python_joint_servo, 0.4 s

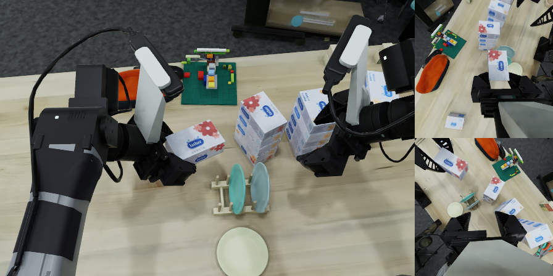R joints 6 78 82 -69 -27 -43, 297 -133 237, 33 49 -80, 82 -57 -1, 84. L joints -6 83 81 -66 36 52, 305 106 217, 23 -62 -75, -91 -41 6, 59. Camera 19 90 768, 49 -5 -87, -11 -99 0
right.servo_j([0.099, 1.355, 1.438, -1.208, -0.472, -0.744])
right.gripper.move(0.084)
left.servo_j([-0.108, 1.444, 1.405, -1.159, 0.632, 0.904])
left.gripper.move(0.059)

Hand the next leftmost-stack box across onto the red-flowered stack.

right.servo_j([0.190, 1.645, 1.663, -1.406, -0.676, -1.266])
left.servo_j([-0.289, 1.675, 1.721, -1.346, 0.703, 1.148])
left.gripper.move(0.042)
